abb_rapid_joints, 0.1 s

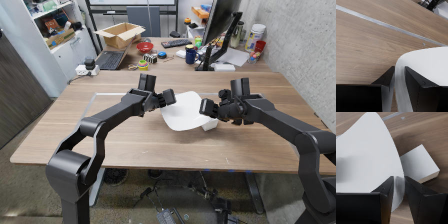R joints 6 106 79 -23 -16 19, 481 -149 132, 59 35 -72, 3 -91 -41, 11. L joints -17 118 92 -14 2 -30, 547 78 134, 72 -26 -64, 4 -91 41, 11. Camera 13 23 632, 69 2 -72, 2 -100 -1
T_ROB_R: MoveAbsJ [6.2,105.8,79.2,-22.6,-16.4,18.7], vmax, fine, tool0;
T_ROB_R: g_MoveTo 11.1;
T_ROB_L: MoveAbsJ [-16.8,118.3,92.2,-14.3,2.3,-30.4], vmax, fine, tool0;
T_ROB_L: g_MoveTo 10.8;

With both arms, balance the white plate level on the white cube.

T_ROB_R: MoveAbsJ [4.7,105.6,78.5,-22.4,-16.5,17.8], vmax, fine, tool0;
T_ROB_R: g_MoveTo 0.0;
T_ROB_L: MoveAbsJ [-18.1,120.1,94.4,-14.7,2.0,-30.7], vmax, fine, tool0;
T_ROB_L: g_MoveTo 0.5;
